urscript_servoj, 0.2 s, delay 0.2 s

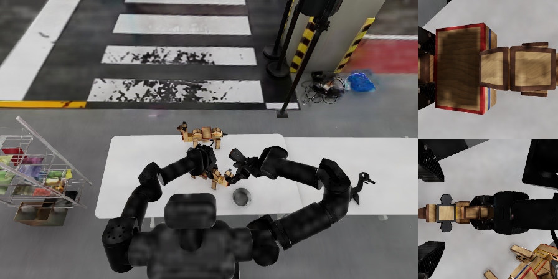R joints 45 -115 -32 -126 -85 33 5, 398 -194 296, 26 42 -87, 85 -52 0, 82. L joints -65 0 -81 -57 169 -22 73, 454 -108 153, -13 -23 -96, 85 -53 1, 31. Camera -94 -38 1429, 53 -4 -85, -4 -100 2
servoj([0.7855, -2.0109, -0.5516, -2.2065, -1.4769, 0.5696, 0.0927]) # right
rq_move(39) # right
servoj([-1.1363, 0.0013, -1.4178, -1.0013, 2.9520, -0.3803, 1.2660]) # left
rq_move(173) # left

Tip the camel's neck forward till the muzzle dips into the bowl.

servoj([0.8098, -2.0346, -0.5528, -2.1905, -1.4823, 0.5431, 0.0774]) # right
rq_move(63) # right
rq_move(212) # left
